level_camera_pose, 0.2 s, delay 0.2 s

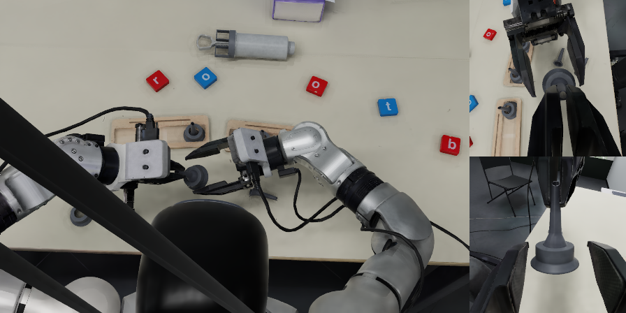R -57 816 333, -96 16 -22, -24 -13 96, 50. L -82 779 319, 78 61 15, 0 23 -97, 6. Camera 955, 0 91 40, 100 0 0
R486704333404516478476487596050 L479695330578561515500523403006

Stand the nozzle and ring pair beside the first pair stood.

R495706335405525481478490597050 L477701340570570512500518402000
